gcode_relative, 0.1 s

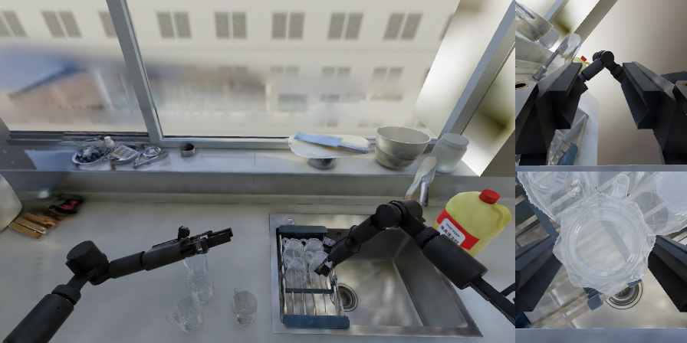R 580 -230 20, 18 28 -94, 84 -55 -1, 66. L 506 78 275, 18 -96 23, -76 1 65, 33. Base. Camera 116 0 805, 78 -1 -63, 0 -100 0

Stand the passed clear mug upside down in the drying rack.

T1 G91 G1 X0.6 Y0.0 Z-2.4 A0.0 B0.0 C0.0 S26.0
T2 G91 G1 X0.0 Y0.0 Z0.0 A0.0 B0.0 C0.0 S34.5
